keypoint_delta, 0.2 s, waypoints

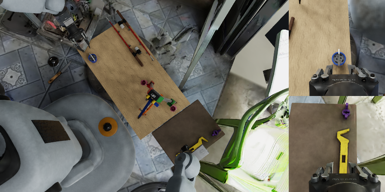R 235 1210 -20, 22 96 18, 61 1 -79, 38. L -311 1183 514, 30 87 -40, -80 1 -60, 39. Camera 1424, 0 98 21, 100 0 0

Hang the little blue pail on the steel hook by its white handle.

R510503501497500500500500491 L500500500496500497504500503
